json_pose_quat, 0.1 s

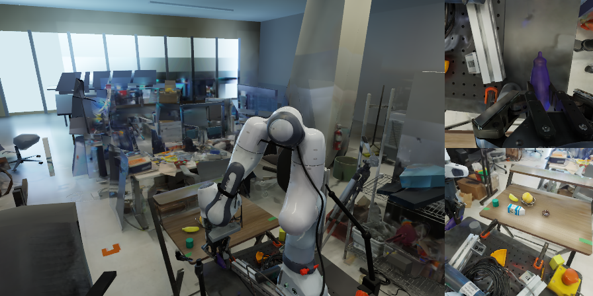R 222 240 95, -16 -7 -98, -15 99 -5, 24. Camera -659 631 920, 86 -40 -31, -42 -91 0
{"arm": {"position": [0.222, 0.240, 0.095], "rotation": [0.083, 0.070, -0.994, 0.030], "gripper": 0.024}}

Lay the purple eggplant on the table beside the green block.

{"arm": {"position": [0.260, 0.237, 0.118], "rotation": [0.083, 0.073, -0.993, 0.034], "gripper": 0.000}}
